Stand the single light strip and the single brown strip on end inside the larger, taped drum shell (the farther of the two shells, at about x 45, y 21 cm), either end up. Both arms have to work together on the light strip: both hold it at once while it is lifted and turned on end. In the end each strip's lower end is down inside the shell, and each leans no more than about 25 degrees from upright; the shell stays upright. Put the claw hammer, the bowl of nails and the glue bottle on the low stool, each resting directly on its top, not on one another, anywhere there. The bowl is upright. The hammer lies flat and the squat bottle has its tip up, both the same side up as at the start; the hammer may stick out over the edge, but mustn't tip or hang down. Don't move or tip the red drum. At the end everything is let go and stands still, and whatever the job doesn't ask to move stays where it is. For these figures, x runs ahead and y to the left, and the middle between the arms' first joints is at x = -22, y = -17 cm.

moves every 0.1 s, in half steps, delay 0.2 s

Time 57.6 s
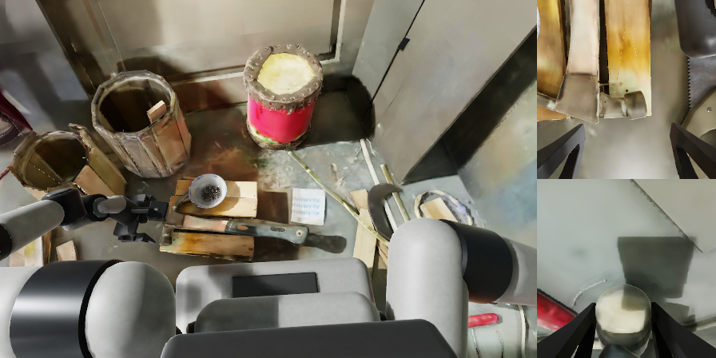C563 R654743282536593490526500597042e610616266 L427704312539592495498495400068e406589259

R500490500 L421526417501428488500
R500474498 L420532409501428492500
R498460500 L424534405500428494500
R512448497 L430534409500428494500
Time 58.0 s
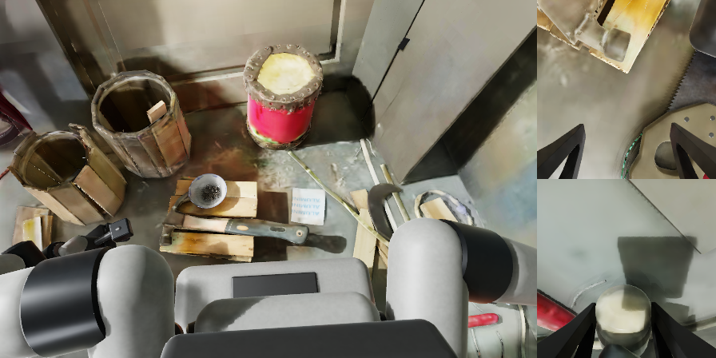C563 R652742282535593490526500597042e610615266 L411708298545587520548495412068e404589249

R520444495 L432534411502428496500
R512460497 L432536411502428498500
R506474496 L434538410502430500500
R504486494 L439538416504430502500
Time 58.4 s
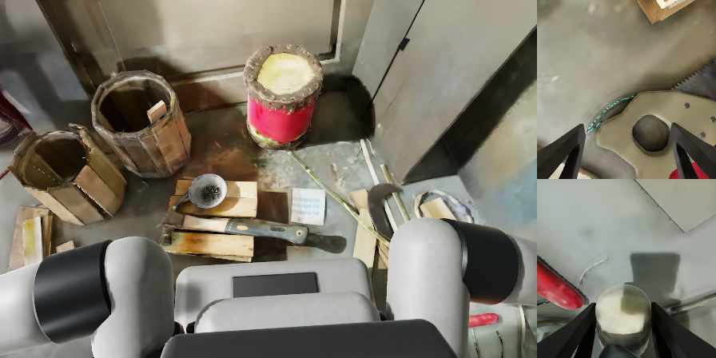C563 R652735283535593491525500597042e611608265 L396715283531585543585495448068e403593245

R503492492 L443538420506430502500
R505492492 L455538427508430503500
R505494492 L462536435508430503500
R507494492 L475530452508438503500
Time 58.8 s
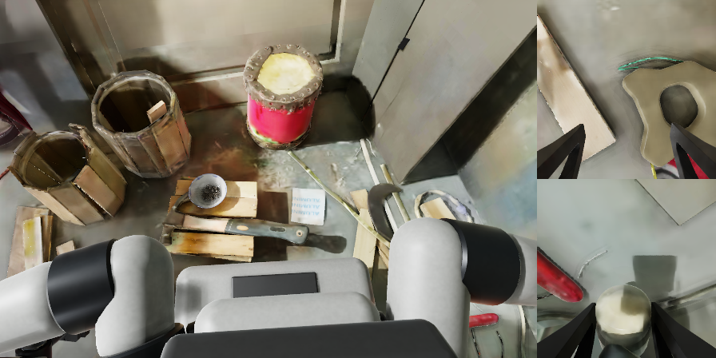C563 R652733283535593491525500597042e611606265 L382722268503583556600498498068e403601244

R507494492 L482524463508444503500
R504494494 L493516488508462501500
L498508494506476500500
L498500500504488502500
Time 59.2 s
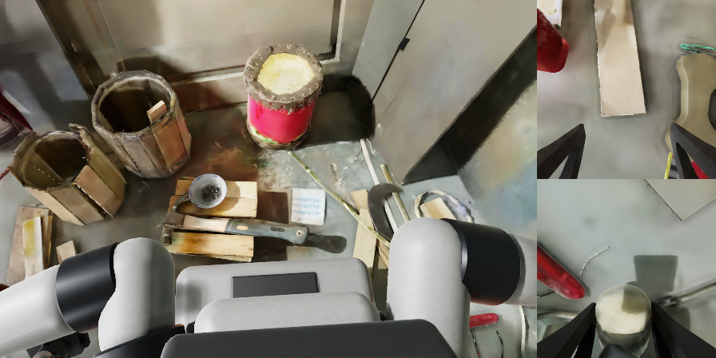C563 R653732282536593490526500597042e611606264 L375728257476581554592500539068e403608243

hold
L504500504
L504500504
L502498504
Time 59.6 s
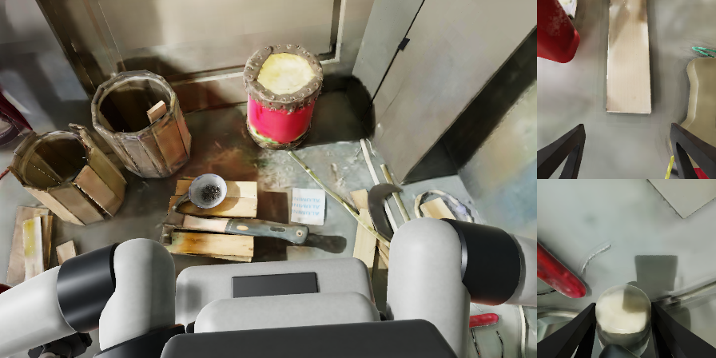C563 R653732282536593490526501597042e611605264 L374728256471580553589501546068e403609243

L502500504
hold
hold
hold
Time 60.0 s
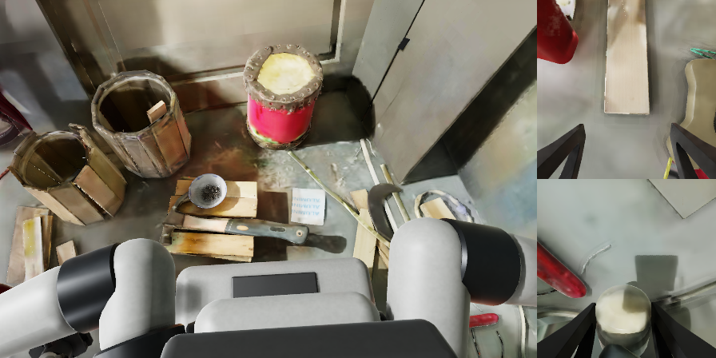C563 R653732282536593490526501597042e611605264 L375728256471579554589501546068e403610243

hold
R493498508500492502490 L500502502
R487496513500484504490 L498506504
R464490536501466510490 L496516506
R443486552501452514490 L498524506500502498500
R421482575503442518490 L492528505
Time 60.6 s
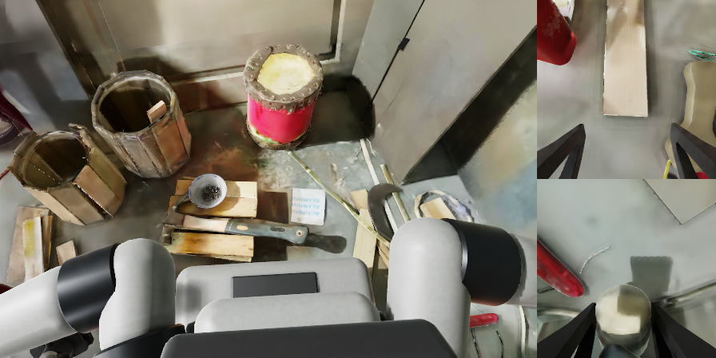C563 R651731284535593492518502598042e611604264 L375729258471579554588500547068e403610243

R410480588503438518490 L492532503
R402480594503440516490 L496536506498502500500
R396482593503444516490 L498538504
R388486591501446514490 L500536504
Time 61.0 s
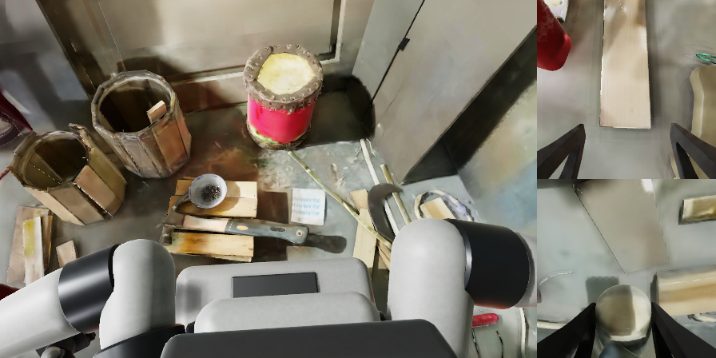C563 R636727298525597505478501598042e611599264 L373734260472578556589500546068e404615243

R378488590503446514490 L500532504
R374490588503446514490 L498526502
R378488582503446510490 L498522500
R375488578503446510490 L498518500
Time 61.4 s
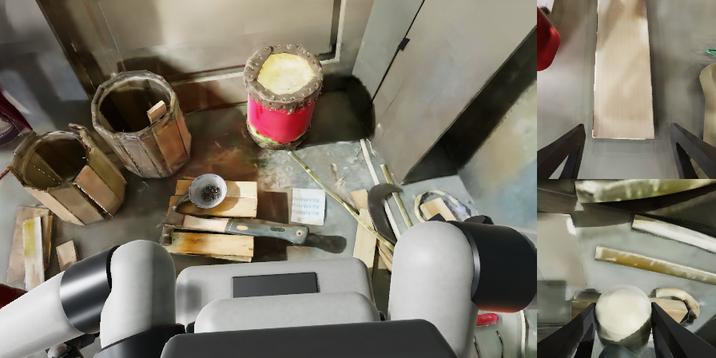C563 R616724315513598513444496583042e610597267 L373740262472578556589500545068e405621243

R367488578505446510490 L498516500
R363488571505448508490 L498514498
R360488565505448508490 L498512498
R356486559505446508490 L498508496
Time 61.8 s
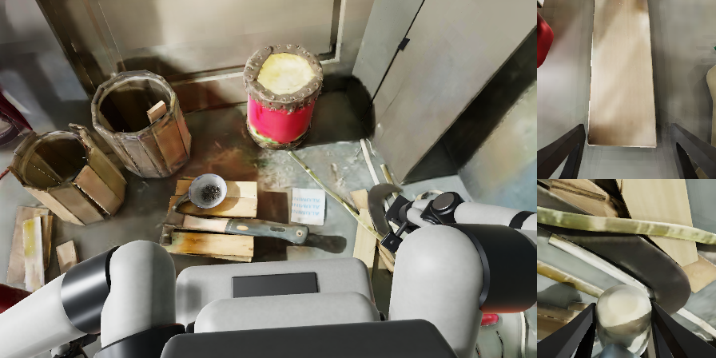C563 R593722329502598518419492558042e607600273 L372743263472578556589499545068e406624243

R358486555506446506490 L498506498
R359486545508448505490 L498504496498500500460
R359486541508448505490 L498502496498500500460
R360486531508448505490 L500504496498500498460
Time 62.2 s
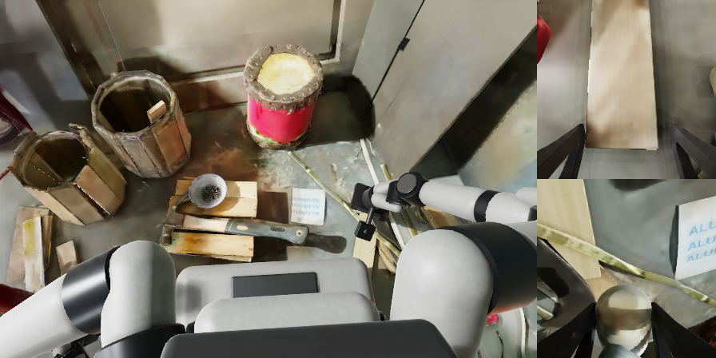C563 R566719339491598520404486525042e602605282 L372745263472578556589499545062e406626243

R358486529510448505490 L498502496498500498460
R356484525510446503490 L498502496498502500460
R352484519510446503490 L498502496
R351480516512446503490e435530546 L498496496
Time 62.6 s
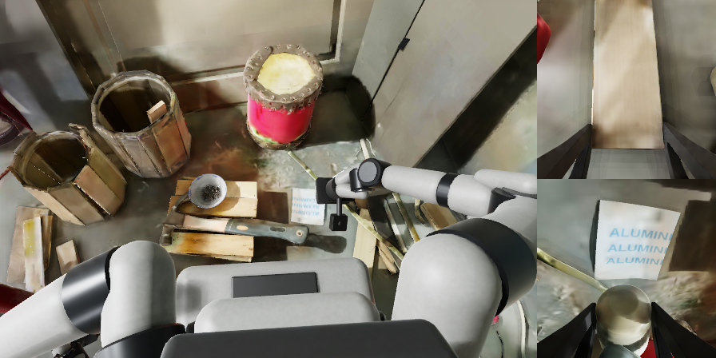C563 R540717345483596521402485489042e594609291 L372745263472578556589499545056e407626243

R351478512512444503490e429528546 L498490496
R353476509512444501490 L500474498
R355474505514440497490 L496460496
R365470505516440497490 L490450501
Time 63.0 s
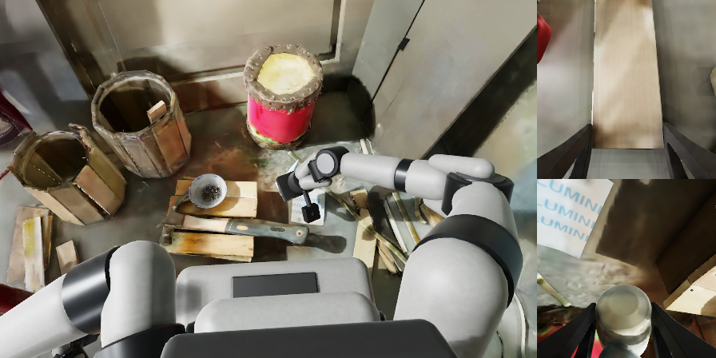C563 R513713348475595521413488452042e581614300 L373744262473579555589499545056e406625243

R382476500514442497490 L486448505
R420502499510456495490 L488458505
R448520499508468495490 L490470503
R474538494502482496490 L494482502
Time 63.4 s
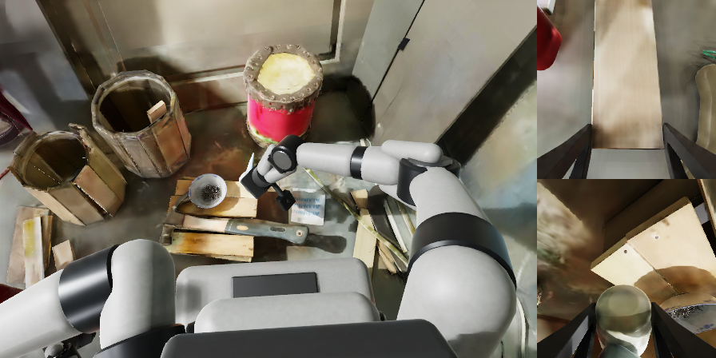C563 R489709350469593521438497422042e565615307 L373737262473580554589499546056e404618243

R486548493500492500490 L496488502
R492542493 L496492502
R493534492e476508500 L496492502
R488518495e476498502 L494492502
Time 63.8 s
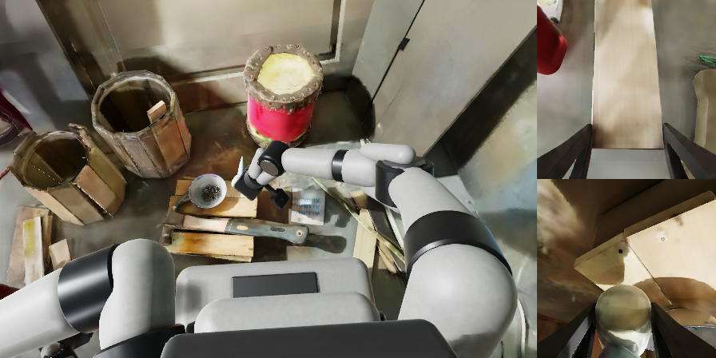C563 R485716351470593521446502416042e558618308 L372735262473580554589499545056e404615243

R488504497 L496494502
R490502495498500500520 L498496502
R492502495498500500520
R492502495498498500518
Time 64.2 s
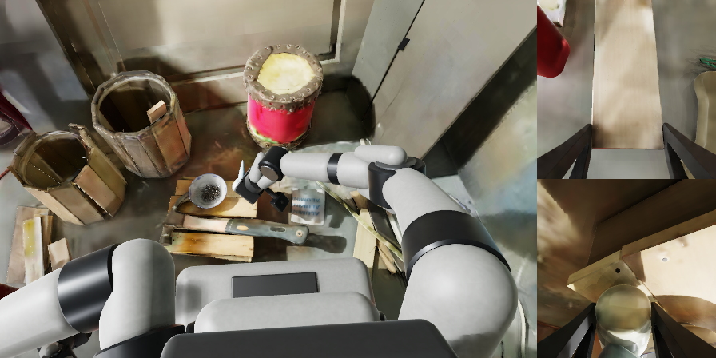C563 R485719351469593521447502415042e555618308 L372734262473579555589500545056e404615244

R494504496
R496504496
R496502496
R498502496
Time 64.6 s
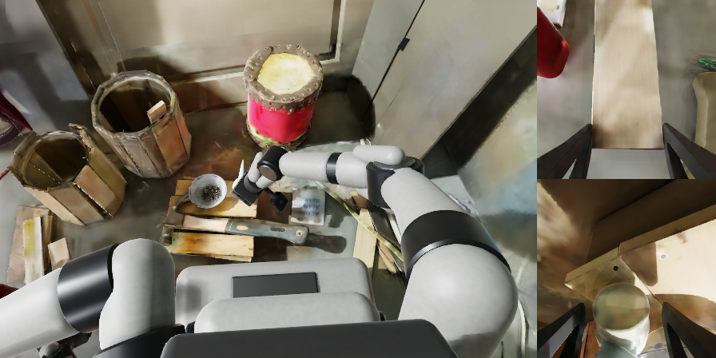C563 R484719351469593521447501415060e555618308 L372734262473579555589500545056e404615244

hold
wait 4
R500496500 L502490498498506502490
R502492498 L502478496496514502490
R506480496 L502450498493532508490
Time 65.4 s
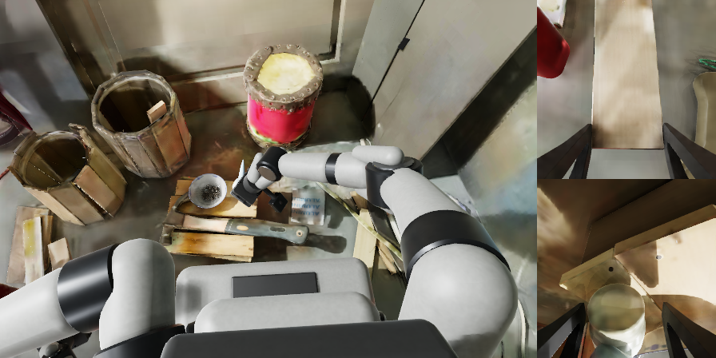C563 R484719350469593520447501415060e555618308 L372734262473579555590500544056e403614244

R508468495 L502426500489548511490
R518460499 L501402512489560515490
R526458500 L496388528491566519490
R526456500 L495384548494566524490
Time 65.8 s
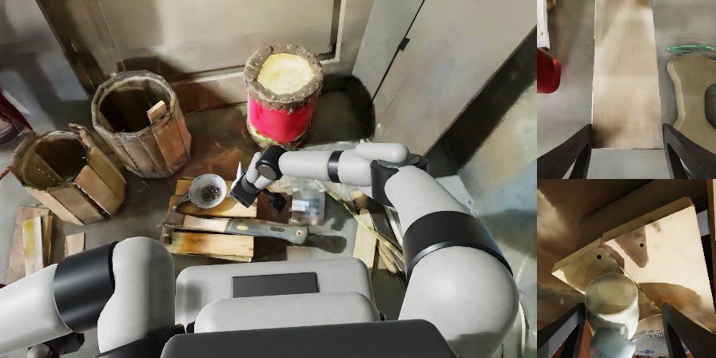C563 R483715348468593518449499414060e557616308 L375723261485582556598506517056e403604243

R528456500 L494386560498564526490
R538456500 L493388576502560528490
R546456501500502500500 L491392582502558530490
R562458504 L492394596506556532490
